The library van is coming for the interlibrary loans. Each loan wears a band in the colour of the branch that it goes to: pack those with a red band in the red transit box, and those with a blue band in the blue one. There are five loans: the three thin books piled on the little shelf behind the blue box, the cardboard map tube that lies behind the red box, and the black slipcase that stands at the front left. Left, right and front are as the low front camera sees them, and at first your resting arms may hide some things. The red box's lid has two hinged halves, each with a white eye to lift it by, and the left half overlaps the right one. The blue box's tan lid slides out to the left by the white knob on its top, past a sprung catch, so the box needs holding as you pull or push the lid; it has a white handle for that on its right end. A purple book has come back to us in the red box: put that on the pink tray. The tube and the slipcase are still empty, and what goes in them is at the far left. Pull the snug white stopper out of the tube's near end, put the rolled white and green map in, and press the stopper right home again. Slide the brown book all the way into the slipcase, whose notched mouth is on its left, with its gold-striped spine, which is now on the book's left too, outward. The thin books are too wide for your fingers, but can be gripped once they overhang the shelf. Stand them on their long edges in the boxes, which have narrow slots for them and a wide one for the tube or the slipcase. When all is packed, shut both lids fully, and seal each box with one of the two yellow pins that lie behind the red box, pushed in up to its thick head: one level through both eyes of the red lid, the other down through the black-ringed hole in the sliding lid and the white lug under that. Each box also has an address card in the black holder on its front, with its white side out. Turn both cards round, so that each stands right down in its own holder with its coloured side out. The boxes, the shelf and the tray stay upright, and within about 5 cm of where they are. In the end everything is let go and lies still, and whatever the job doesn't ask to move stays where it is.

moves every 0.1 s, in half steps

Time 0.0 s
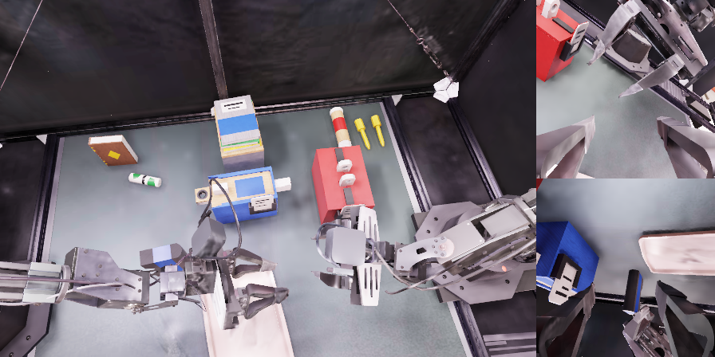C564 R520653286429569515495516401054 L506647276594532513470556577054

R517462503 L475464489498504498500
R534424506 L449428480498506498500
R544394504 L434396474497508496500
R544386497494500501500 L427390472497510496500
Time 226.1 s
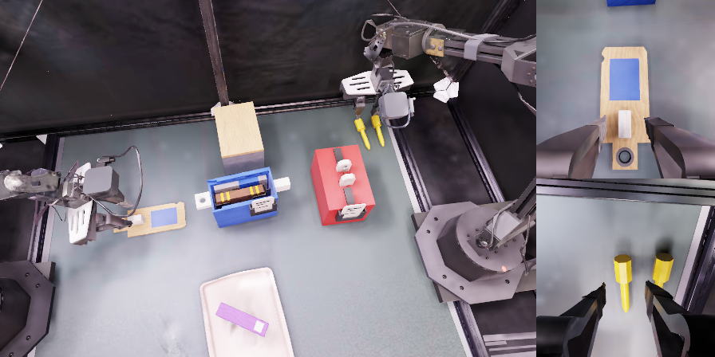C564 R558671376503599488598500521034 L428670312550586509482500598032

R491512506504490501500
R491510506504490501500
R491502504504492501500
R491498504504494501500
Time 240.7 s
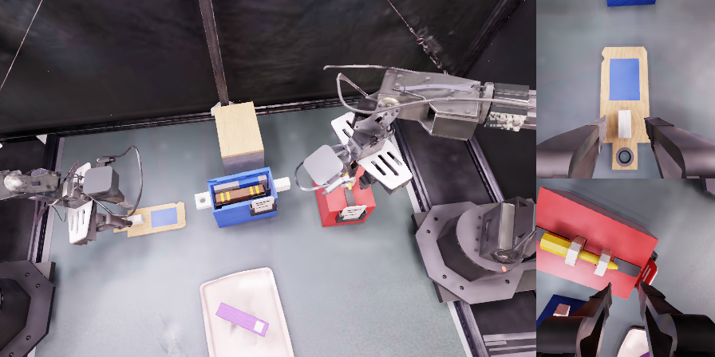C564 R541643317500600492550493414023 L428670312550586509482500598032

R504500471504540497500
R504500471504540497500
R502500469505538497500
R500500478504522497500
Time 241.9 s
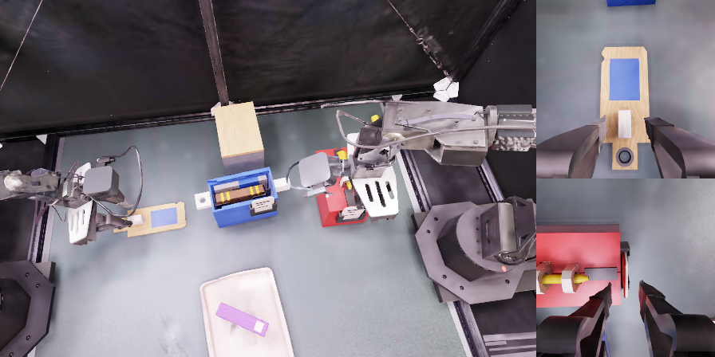C564 R542647310501600495513495401023 L428670312550586509482500598032

R497504496
R499504496
R499504496
R499504496
R500504498
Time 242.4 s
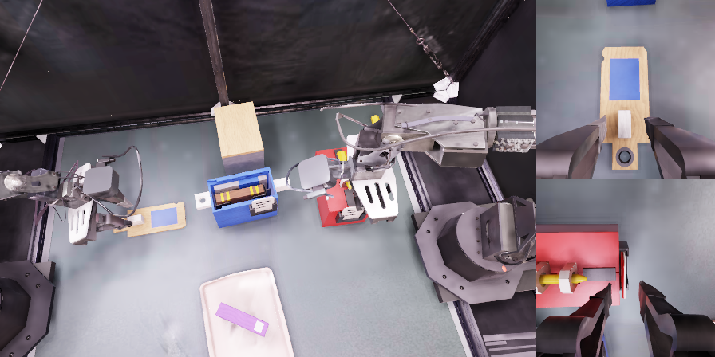C564 R542647309501600496514495401023 L428670312550586509482500598032

hold
hold
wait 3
R498512500
R498522500
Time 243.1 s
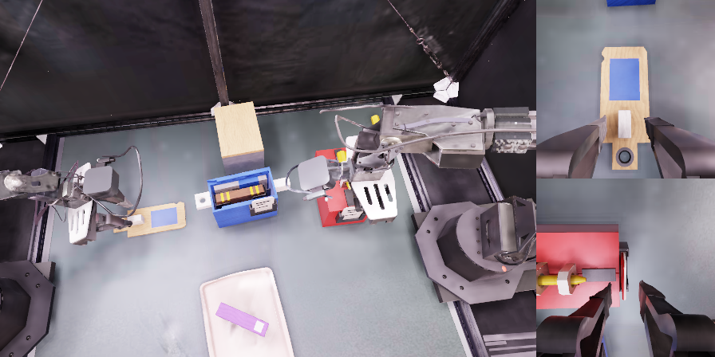C564 R542648309501600496514495401023 L428670312550586509482500598032

R498526500
R500516500
R500514500
R500516500
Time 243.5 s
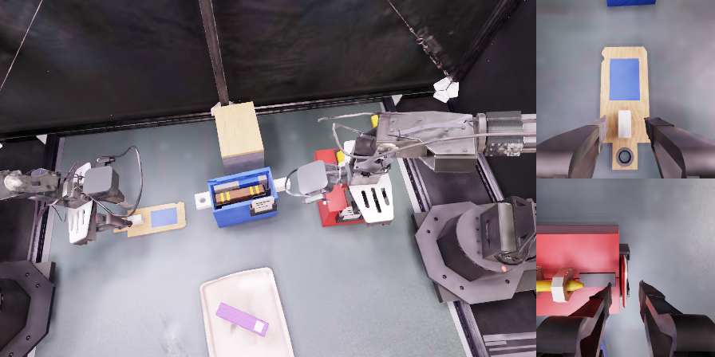C564 R542652309501600496514496401023 L428670312550586509482500598032

R500518500
R500516500
R500516500
R500512500
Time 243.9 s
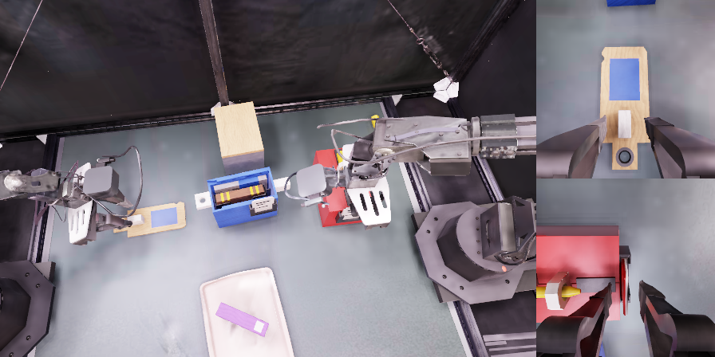C564 R542654309501600496514496401023 L428670312550586509482500598032

R500508500
hold
hold
hold
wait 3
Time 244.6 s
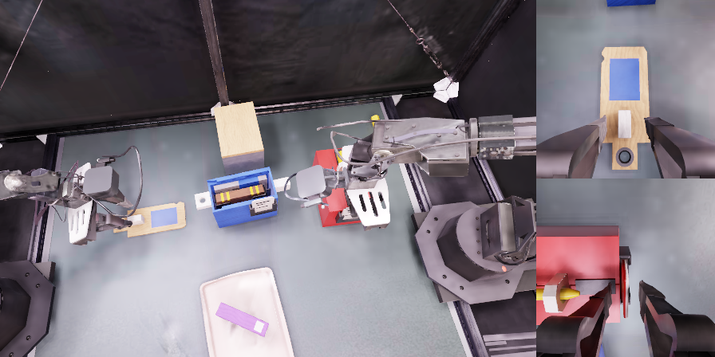C564 R542655309501600496514496401023 L428670312550586509482500598032

R502498500498500500477
R500498500498500500477
R500498500500500500491
hold
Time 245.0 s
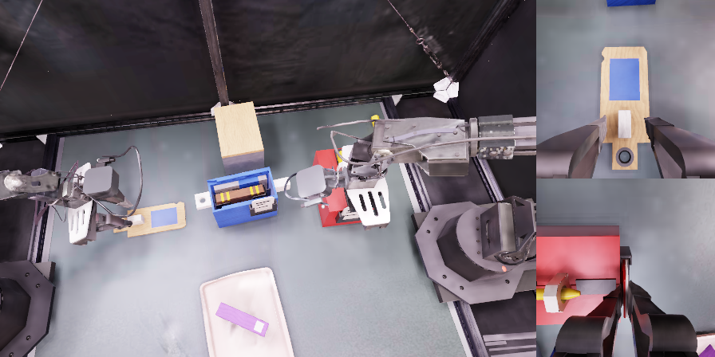C564 R542655309501600496514496401003 L428670312550586509482500598032

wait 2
R500482500
R498466500
R498452498
R496446499
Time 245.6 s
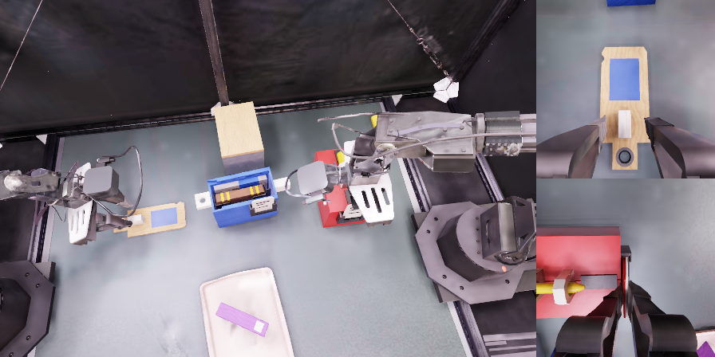C564 R542651309503600496514495401003 L428670312550586509482500598033

R496444499
R496442499
R496460499
R492476502
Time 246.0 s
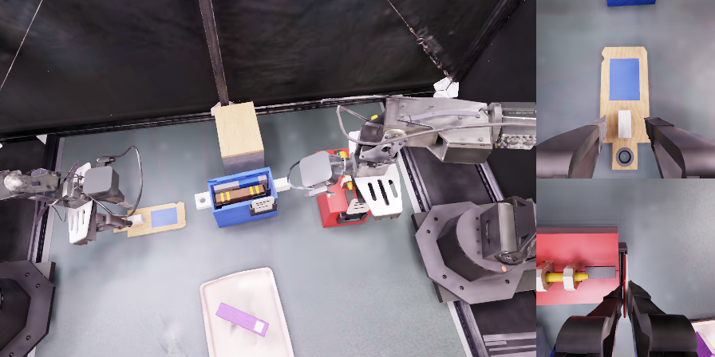C564 R543644309503600495514494401003 L428670312550586509482500598033

R492488502502546502498
R493490504502590502498
R493490504504612499498
R493490505504618499498
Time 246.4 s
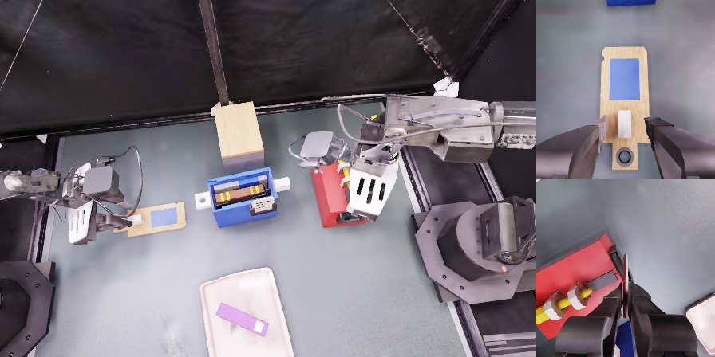C564 R542643308503600494460496408003 L428670312550586509482500598033

R493492507504620499498
R494492509504620499498
R494492511504620499498
R496494509504620497498
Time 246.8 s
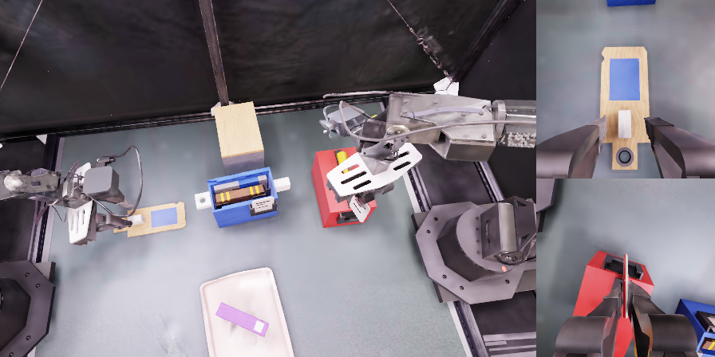C564 R541643307502600494407499463003 L428670312550586509482500598033

R498494511504620497498
R500496510505620497498
R502498510505620495498
R502500510503620495498
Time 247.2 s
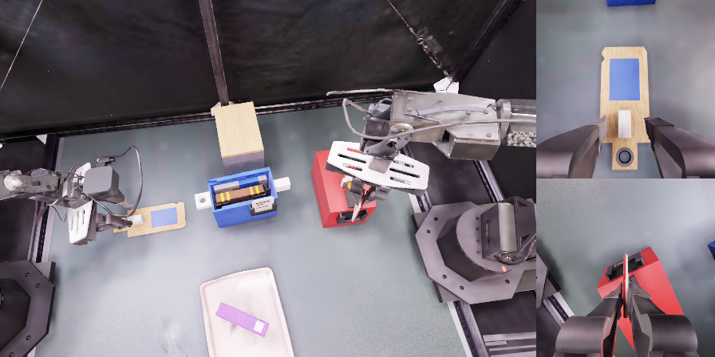C564 R541642308500600495408503540003 L428670312550586509482500598033

R504500507503620495498
R504500507503620495498
R504500507503618495498
R503500505503618495498
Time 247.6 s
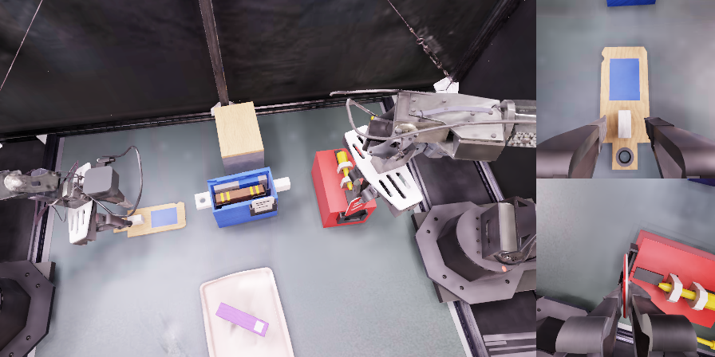C564 R540642309500600495464505593003 L428670312550586509482500598033

R501500506503572495498
R503500504504528497498
R501502504
hold
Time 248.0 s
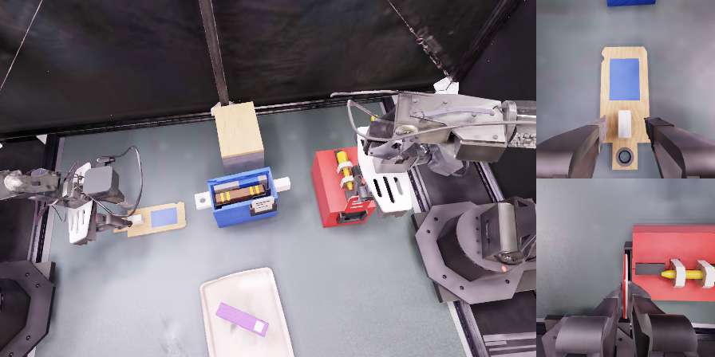C564 R540642309500600495486504599003 L428670312550586509482500598033

hold
R501502504
hold
hold
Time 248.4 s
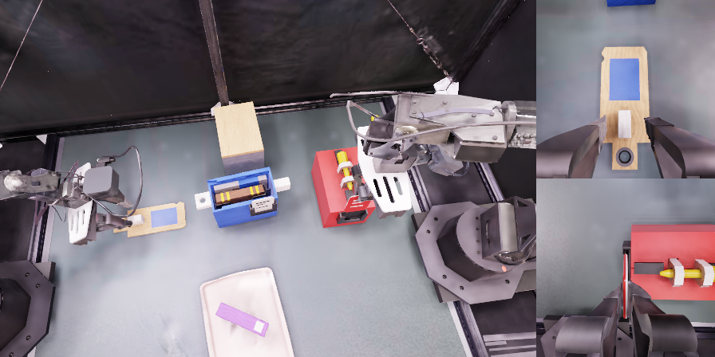C564 R541642309500600496486504599003 L428670312550586509482500598033

hold
hold
R502506500502500502498
R502512500504500501498
R504512499506500501498
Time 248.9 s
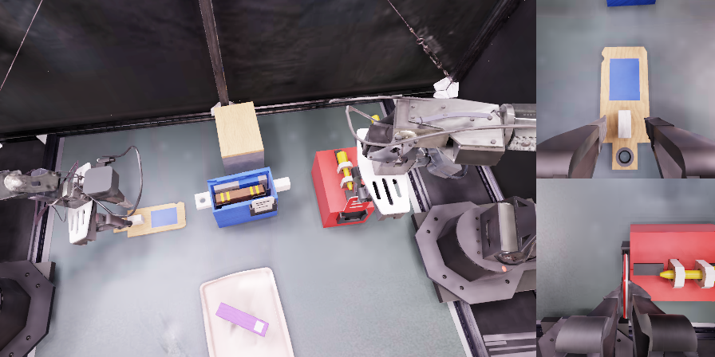C564 R541644309500600498486502599003 L428670312550586509482500598033

R504510499507500503498
R504512499509500504498
R502510500507500503498
R502504500
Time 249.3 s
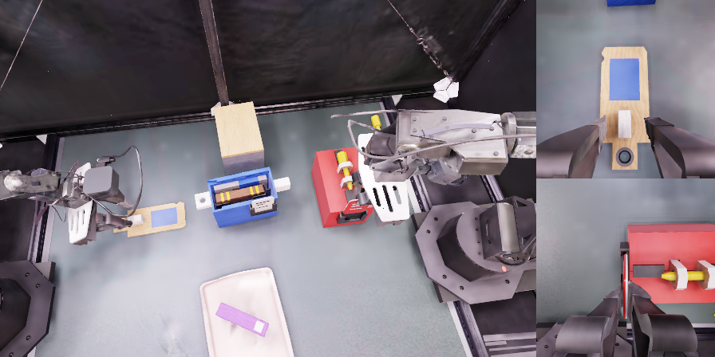C564 R541646309499600502486498599003 L428670312550586509482500598033

hold
hold
hold
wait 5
R500512500
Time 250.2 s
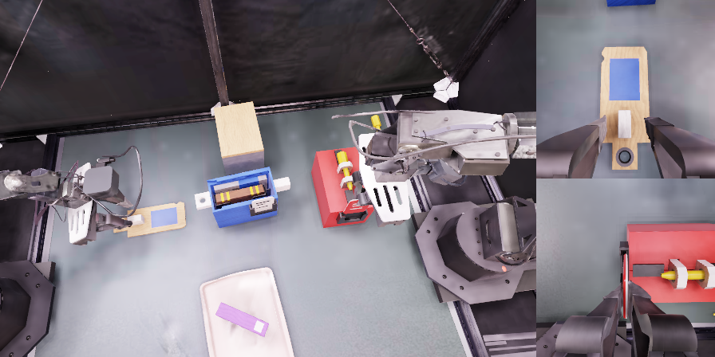C564 R541646309499600502486498599003 L428670312550586509482500598033

R500524500
R500530500
R500530500
R500526500
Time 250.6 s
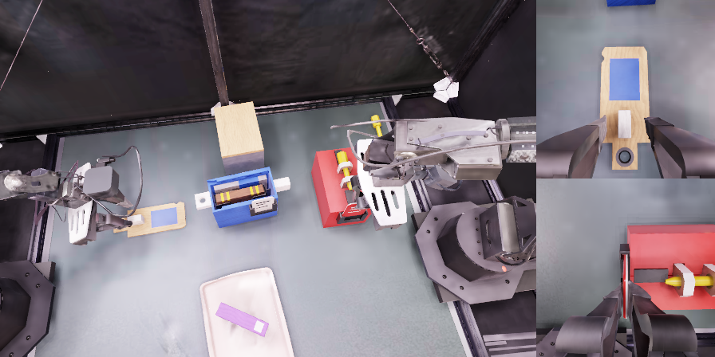C564 R541650309499600502486497599003 L428670312550586509482500598033

R500518500
R500516500
R500516500
R500520500
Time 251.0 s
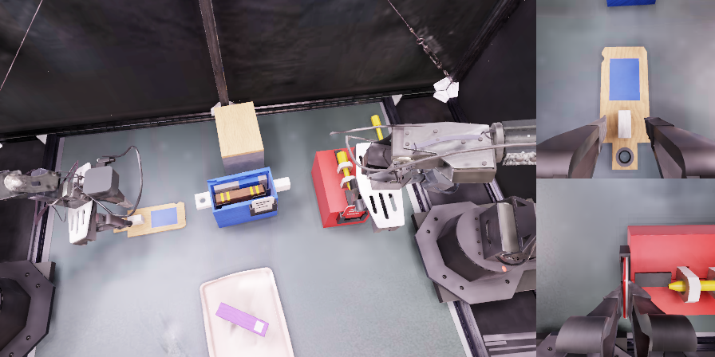C564 R541653309498600502486497599003 L428670312550586509482500598033

R500520500
R500518500
R500512500
R500506500
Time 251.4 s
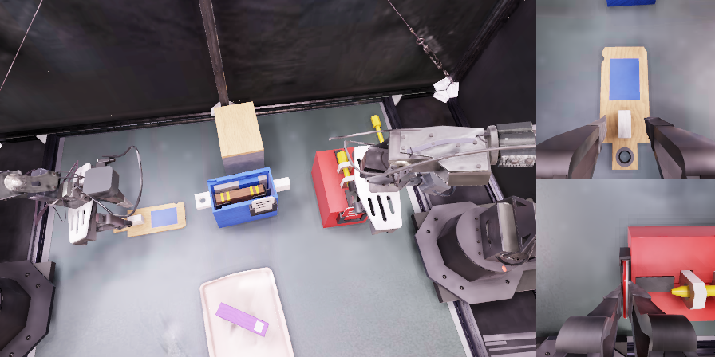C564 R541655309498600502486497599003 L428670312550586509482500598033

R502504500
R502504500
hold
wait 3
R500500500498502498520
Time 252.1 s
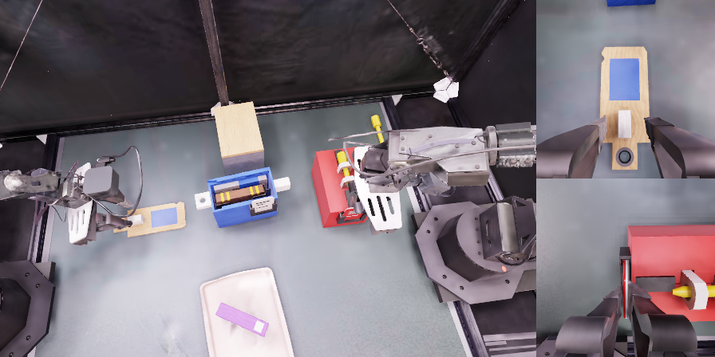C564 R541655309499600502486497599003 L428670312550586509482500598033

R500500500500502498520
R500500500500502500514
R498498500
hold
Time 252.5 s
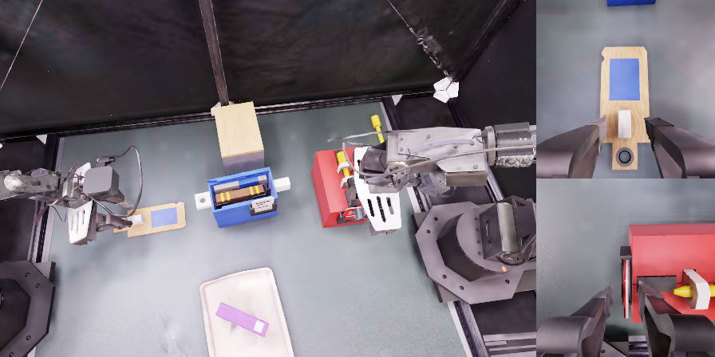C564 R542656309500600502487498599022 L428670312550586509482500598033

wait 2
R492452502
R488406502
R460418504500496502500
R436452505500494502500
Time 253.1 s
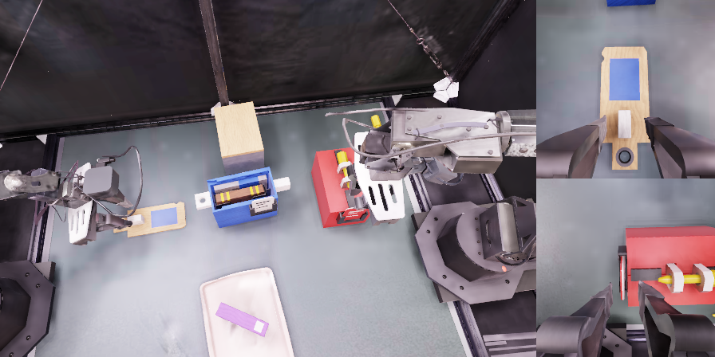C564 R538645310499600502487498599022 L428670312550586509482500598033

R420478506500490500500
R441488501500492500500
R441492501502492500500
R429492504502492500500
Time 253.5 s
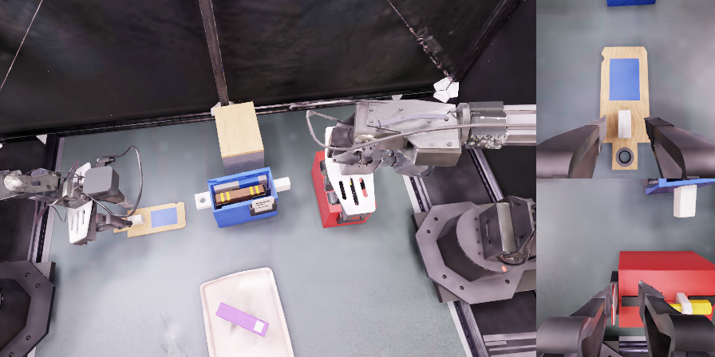C564 R526643311500600503484497599022 L428670312550586509482500598033

R415494505502490502500
R439494502500492502500
R439492502500492502500
R431492501502492500500
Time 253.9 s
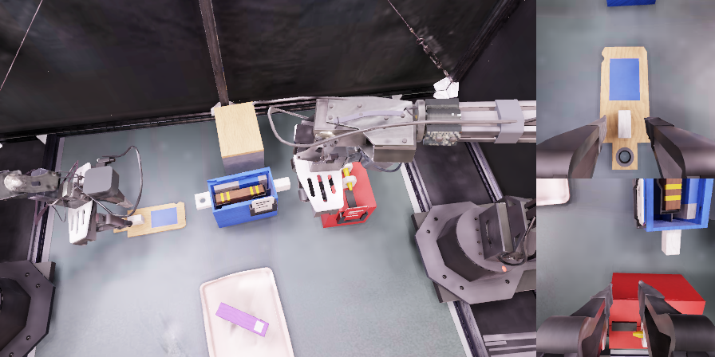C564 R515643312500600503481497598022 L428670312550586509482500598033

R425492501502490502500
R439492500500492502500
R449498500500492502500
R459504500500494502500
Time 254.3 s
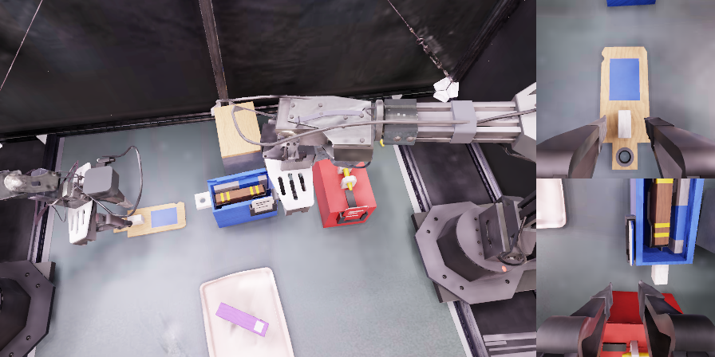C564 R505643313500600503478497598022 L428670312550586509482500598033

R465504499500494502500
R471502498500494502500
R475500497
R479500496
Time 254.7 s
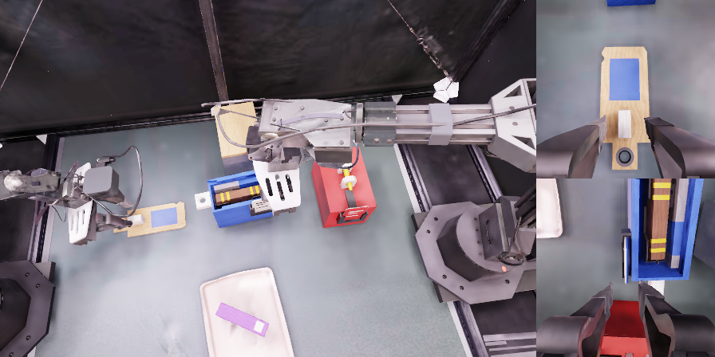C564 R500645313500600503477497597022 L428670312550586509482500598033

R479500496
R479498498503496504500
R479498498503494504500
R483496497501496504500
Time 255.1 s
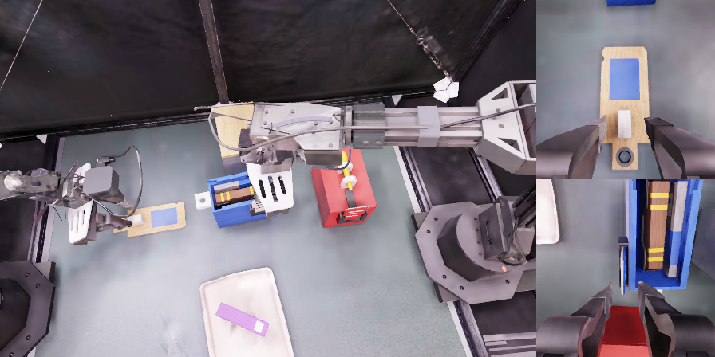C564 R498647313500600504476496597022 L428670312550586509482500598033

R489494496
R493490495
R493490495
R495490495
